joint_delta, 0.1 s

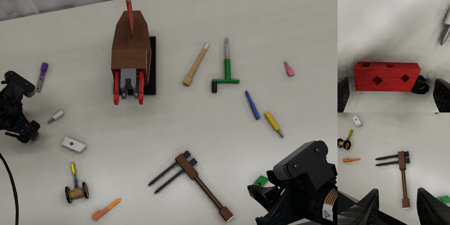R joints 36 45 -49 8 62 12, 148 -155 273, 41 45 -79, 44 -86 -26, 40. L joints 7 124 -83 -1 55 50, 400 346 22, -1 0 -100, -67 -74 1, 90. Camera 76 18 904, 33 -4 -94, -13 -99 0

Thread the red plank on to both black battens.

R500500500500500500501 L499501511501483499501
